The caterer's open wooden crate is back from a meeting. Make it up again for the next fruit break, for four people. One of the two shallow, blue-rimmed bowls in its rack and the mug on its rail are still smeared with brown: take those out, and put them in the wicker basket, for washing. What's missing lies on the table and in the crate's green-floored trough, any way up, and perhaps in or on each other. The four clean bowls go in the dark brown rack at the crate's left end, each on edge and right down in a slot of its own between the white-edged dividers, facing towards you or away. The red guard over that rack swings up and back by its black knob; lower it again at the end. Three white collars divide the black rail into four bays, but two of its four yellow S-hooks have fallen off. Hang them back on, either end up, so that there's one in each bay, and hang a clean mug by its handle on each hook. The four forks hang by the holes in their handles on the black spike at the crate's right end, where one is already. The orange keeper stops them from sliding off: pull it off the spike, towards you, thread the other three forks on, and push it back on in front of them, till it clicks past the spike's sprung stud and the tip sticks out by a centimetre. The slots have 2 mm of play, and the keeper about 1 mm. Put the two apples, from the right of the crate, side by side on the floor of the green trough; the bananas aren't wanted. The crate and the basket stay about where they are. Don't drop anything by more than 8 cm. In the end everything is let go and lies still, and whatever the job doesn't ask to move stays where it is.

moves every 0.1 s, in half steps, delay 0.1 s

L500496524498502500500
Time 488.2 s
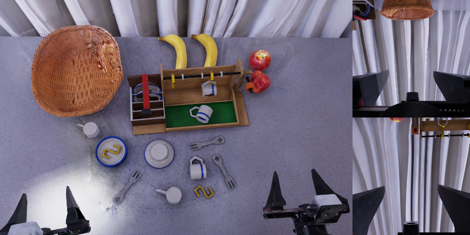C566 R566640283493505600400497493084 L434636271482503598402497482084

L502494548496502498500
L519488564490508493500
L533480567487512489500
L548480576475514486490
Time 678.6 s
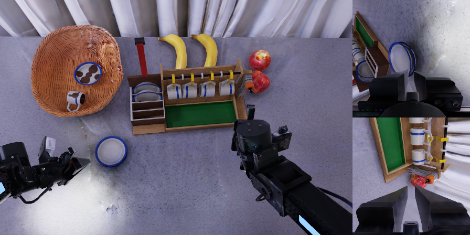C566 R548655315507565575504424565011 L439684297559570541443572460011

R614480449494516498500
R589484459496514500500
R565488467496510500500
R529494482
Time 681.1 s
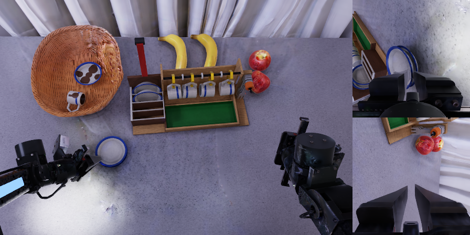C566 R567651306515567572511426567011 L445690301560569541444572460011

L496502502
hold
hold
hold
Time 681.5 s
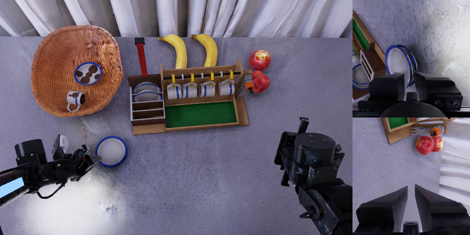C566 R567651306515567572511426567011 L444690301559570541443572460011

L500500500500500500490
L500500500500500500490
hold
hold
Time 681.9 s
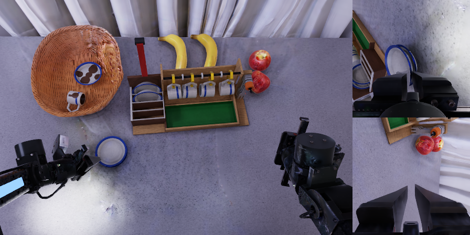C566 R567651306515567572511426567011 L444690301559570541443572460004

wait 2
L500478500
L500454500
L506430506508508507498
L509420517515516513498
L521430534530536530498
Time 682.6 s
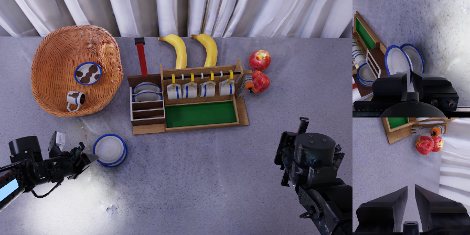C566 R567651306515567572511426567011 L445680302557571541439570464004

L533444547541550545498
L542452559554562558498
L543452567559568565498
L545452574563568567498
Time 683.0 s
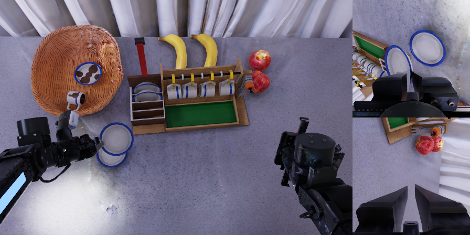C566 R567651306515567572511426567011 L452672311549576543414550509004

L547452574565568567498
L550452574565566565498
L552452576565564565498
L556454577565558565498
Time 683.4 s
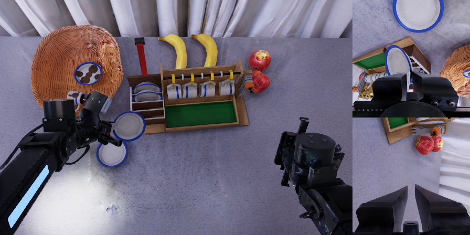C566 R567651306515567572511426567011 L461666323538575554418500557004

L559458573563556567498
L555464570558548561498
L551466570552542554498
L533484563537526537498
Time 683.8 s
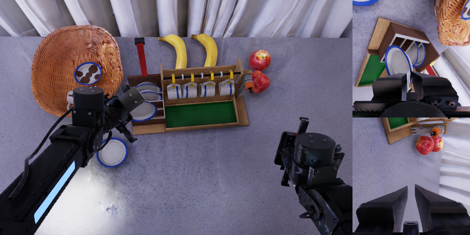C566 R567651306515567572511426567011 L471662335530567568449451571004

L520498558524516522498
L505498537513506509498
L505492518508502503498
L505484510
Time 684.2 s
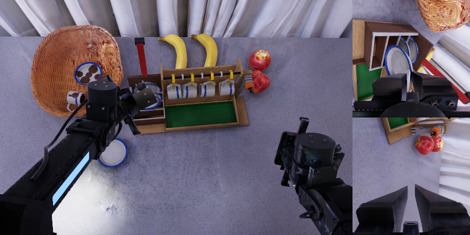C566 R567651306515567572511426567011 L472664341528564571459441569004

L505486508
L505486508
L505486508
L506490506
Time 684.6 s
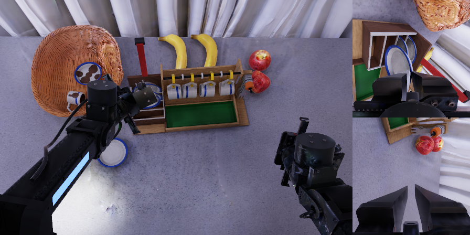C566 R567651306515567572511426567011 L473663341528563572459440568004

L506494502
L504496500
hold
hold
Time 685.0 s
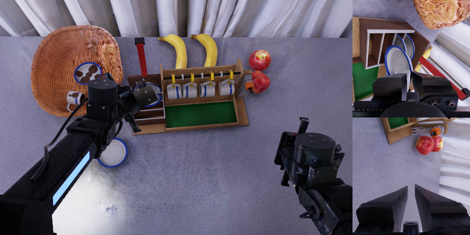C566 R567651306515567572511426567011 L473662342528563573459439568004

hold
L500504502502498496498
L500508502506494494498
L500522500504496496498
L498538496
L497538492
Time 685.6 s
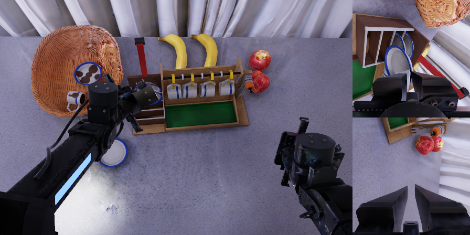C566 R567651306515567572511426567011 L474664342529559575456438565004

L497534486
L499528490
L499530492
L496534496
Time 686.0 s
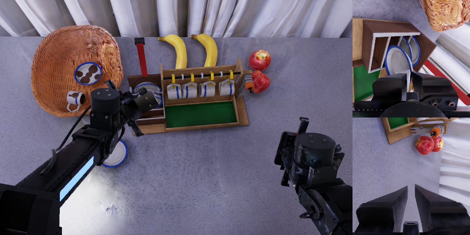C566 R567651306515567572511426567011 L474668341529559575456438565004

L496538498
L496542498
L496544498
L496532498
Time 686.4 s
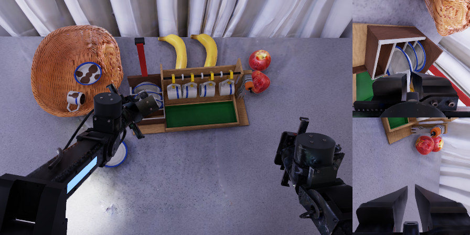C566 R567651306515567572511426567011 L474674341529559575456438566004

L496516498
L496508496
L496508496
L496508496
L496508496
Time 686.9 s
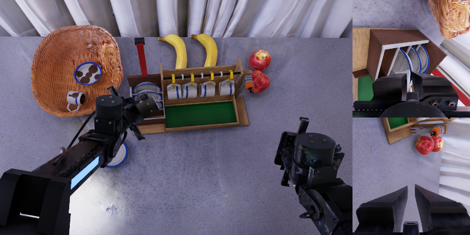C566 R567651306515567572511426567011 L474675341529559575456438566004

L496506498
L498506498
L498504498
L498504498
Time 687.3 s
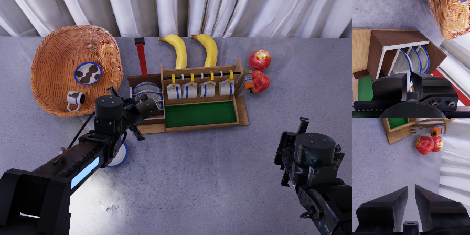C566 R567651306515567572511426567011 L473676341528560575456438565004

hold
hold
L500500500500500500514
L500500500500500500508
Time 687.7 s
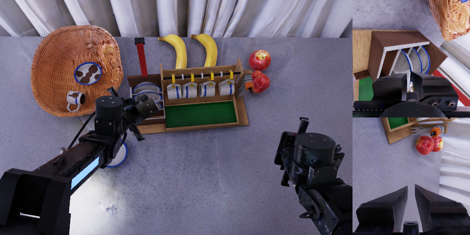C566 R567651306515567572511426567011 L473676341528560575456438566005

L500500500500500500505
hold
L493488481
L487474465
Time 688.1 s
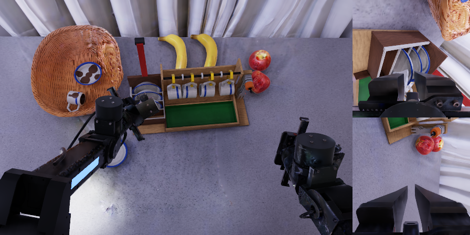C566 R567651306515567572511426567011 L473676340528560575456439566011

L478466452496498496500
L472466450493496491500
L458496445478490476500
L446520444465482461500
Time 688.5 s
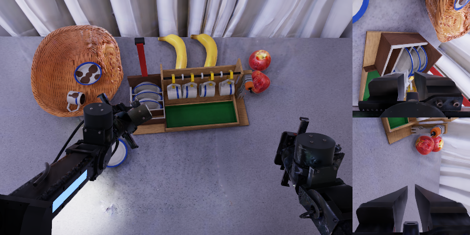C566 R567651306515567572511426567011 L468670331529562573450444567011

L433536435452472446500
L429538428447466438500
L428536424447460430500
L430538424447458428500
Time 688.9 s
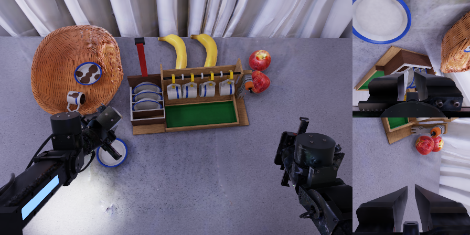C566 R567651306515567572511426567011 L453677319538570561423488563011

L431536427450454424505
L431534427450450422505
L445534436455452426500
L456530448465458435500
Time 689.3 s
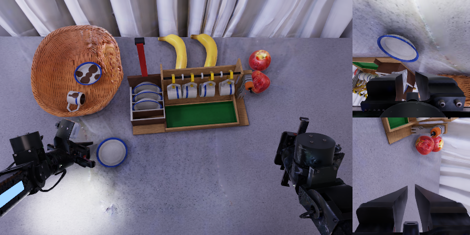C566 R567651306515567572511426567011 L439684307551567555414541530016

L486526475477472454500
L504524498488484471500
L512512507497494488500
L510500503
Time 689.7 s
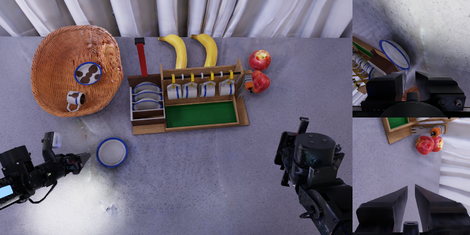C566 R567651306515567572511426567011 L437689304557562555422561512016

L502494502
L502496500
L502496500
L502496500
L502496500
L502496500
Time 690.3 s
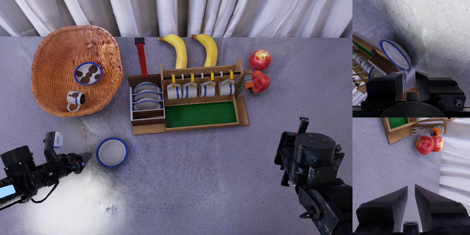C566 R567651306515567572511426567011 L437689304557561555422562512016

hold
hold
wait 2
L511510509
L521520520
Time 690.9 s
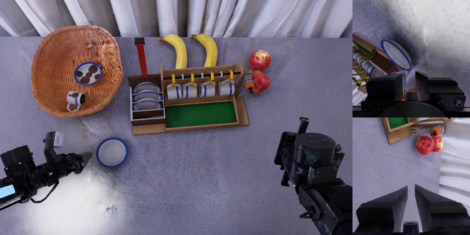C566 R567651306515567572511426567011 L438688304557561555422561513016

L520524524
L512522523
L506518521
L509518519
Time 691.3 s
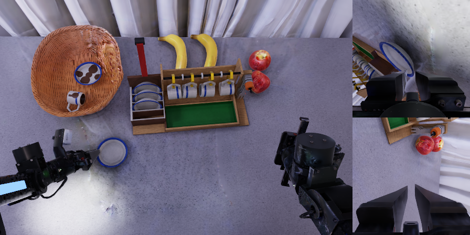C566 R567651306515567572511426567011 L442692308558560555423562514016

L503514512
L497508508
L494504506500496500484
L494504506500498502484
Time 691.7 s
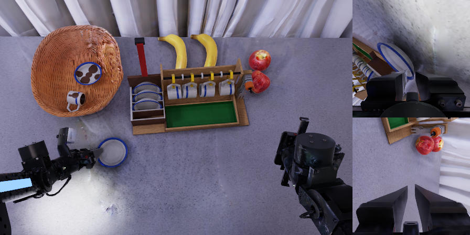C566 R567651306515567572511426567011 L444693309558560555423562514006

L494504504500498502495
L496506504
L496504502
L496504502
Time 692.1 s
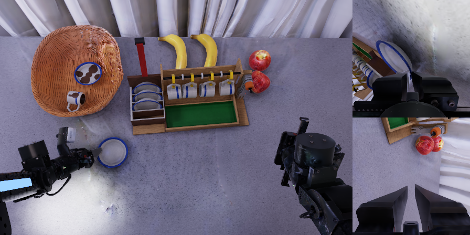C566 R567651306515567572511426567011 L443693309558560555423562514004

L496504500
L496504500
L496504500
L496504502
L496504502
L498504500
L498502500
L498502500
L498504500
L498504500
L498478500
L498454500
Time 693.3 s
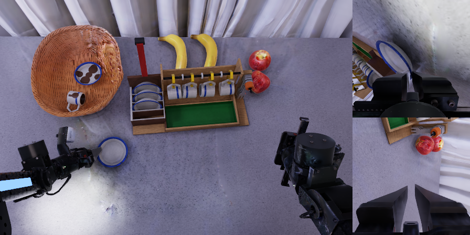C566 R567651306515567572511426567011 L443693310557561555422561513004

L512428503508508505498
L532410506520520504498
L557416520541540517498
L574426530558556531498
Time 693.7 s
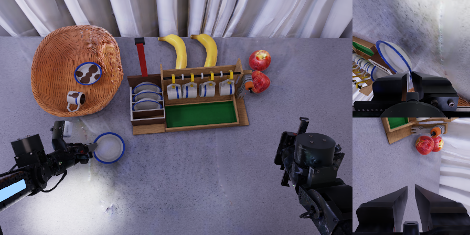C566 R567651306515567572511426567011 L444682312553563558416549523004

L585432539573564542498
L589426545583566546498
L589424547587566549498
L591426543587564549498
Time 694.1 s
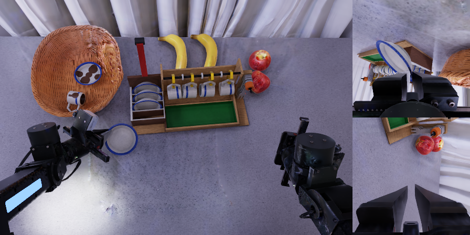C566 R567651306515567572511426567011 L458674319556554563425502566004

L589422545589560547498
L591420545591558547498
L583432540583550540498
L575444536573542536498
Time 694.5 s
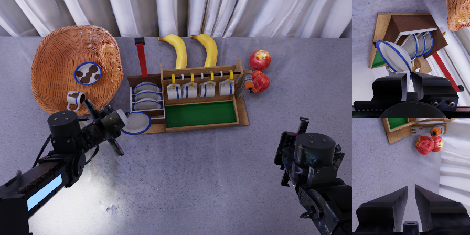C566 R567651306515567572511426567011 L471663329562539568457444571004

L552468534550530522498
L535486535531522512498
L521492520514516503498
L518490501506514496498
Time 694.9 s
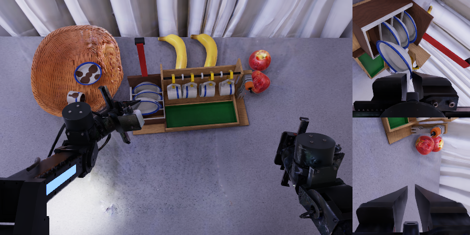C566 R567651306515567572511426567011 L476662336564532570473424559004

L517486491504512494498
L517484493502512494498
L517482493502510494498
L517484493502510494498
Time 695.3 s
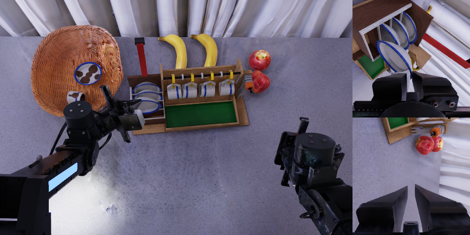C566 R567651306515567572511426567011 L476662336565531570473424559004

L513486493502510494498
L510490495500508496498
L506496496
hold
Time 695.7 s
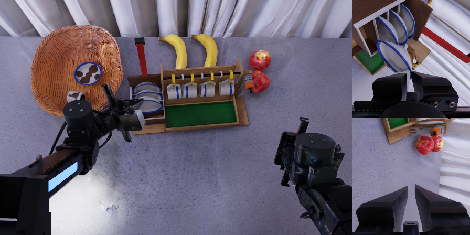C566 R567651306515567572511426567011 L478660336568529567474423559004

hold
hold
hold
hold
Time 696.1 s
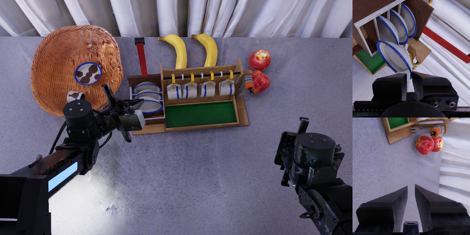C566 R567651306515567572511426567011 L478660336568529567474424559004

hold
L498500500498492500498
L498500500496486502498
L498502502496488502498
L498504502498494502498
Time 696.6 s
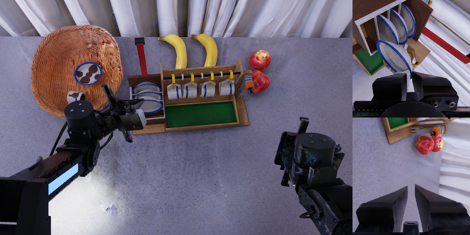C566 R567651306515567572511426567011 L479659336565530570472424559004

L496506500
L496506500
L496506500
L496504500
L498504500
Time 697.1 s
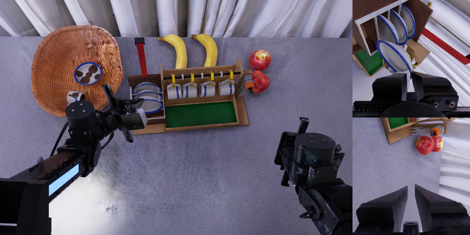C566 R567651306515567572511426567011 L478660336564531570472425559004

hold
hold
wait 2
L500516498
L502530498
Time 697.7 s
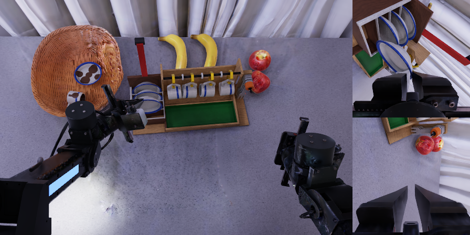C566 R567651306515567572511426567011 L478661336564531570471425559004

L502534494
L503530492
L502522494
L502524494
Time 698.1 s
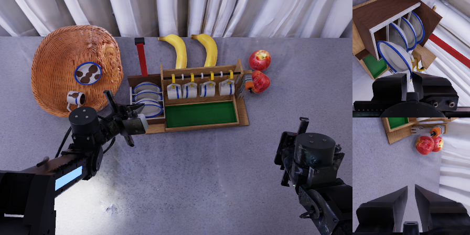C566 R567651306515567572511426567011 L478666334564531570471425559004

L502528496
L502530500
L500534502
L500536504
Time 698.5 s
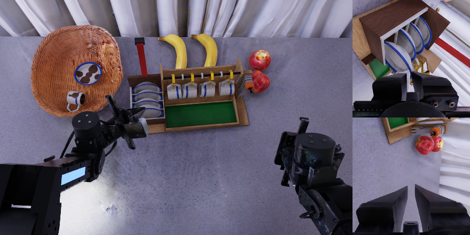C566 R567651306515567572511426567011 L478672334564531570472425559004

L502524502
L502508502
hold
hold
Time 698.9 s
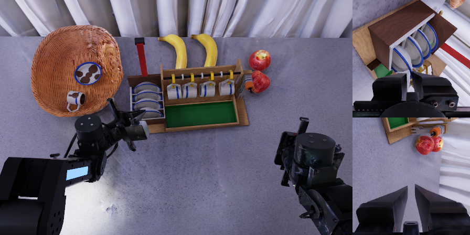C566 R567651306515567572511426567011 L478675334563532571472425559004

L502500502498500498514
L502500500498502498508
hold
hold
L487498485
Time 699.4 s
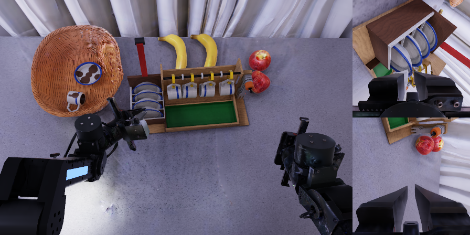C566 R567651306515567572511426567011 L478674334564531570472425559011

L474492472
L465484463498498500500
L465478463
L477474480494492496500
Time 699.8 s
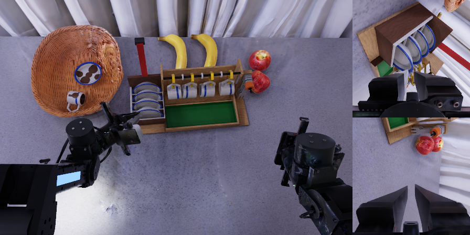C566 R567651306515567572511426567011 L473672329563531571470426560011

L490474499487484491500
L502464520477468484507
L505456535470458478507
L506444547470450472510
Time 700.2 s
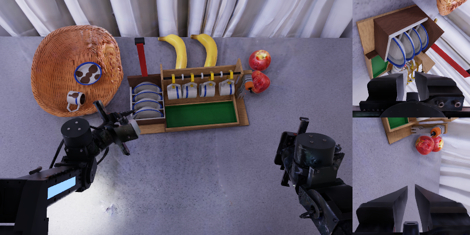C566 R567651306515567572511426567011 L473665331555535576455435562017

L504440548470444468507
L504442548473440464510
L502440548475440462506
L500440550481438460509
